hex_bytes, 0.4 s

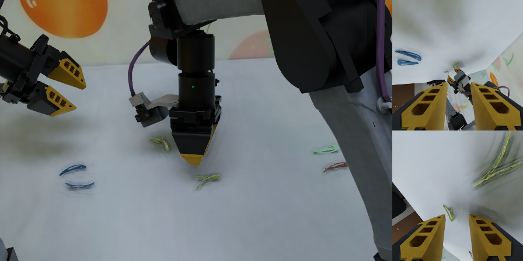R 3 501 384, 1 87 -49, 21 48 85, 36. L -199 434 451, 73 69 0, 24 -25 94, 35. Camera 530, 0 76 65, 100 0 0

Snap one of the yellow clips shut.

97C8787465B0905BE69958008008008008008009DC
